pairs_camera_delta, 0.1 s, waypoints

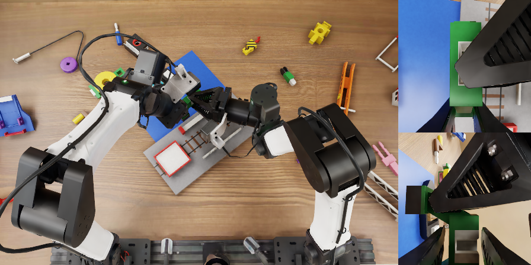R -13 -80 840, -94 -26 22, -8 -44 -89, 35. L -45 -57 848, 45 7 89, 66 65 -38, 14. Camera 890, -1 -31 -95

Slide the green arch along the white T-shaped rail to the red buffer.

R: position x=+21 y=+5 z=-4 rotation rx=+0.2 ry=-0.1 rz=+0.0 grip=-1 | L: position x=+1 y=+0 z=-1 rotation rx=+0.1 ry=-0.2 rz=-0.2 grip=-14
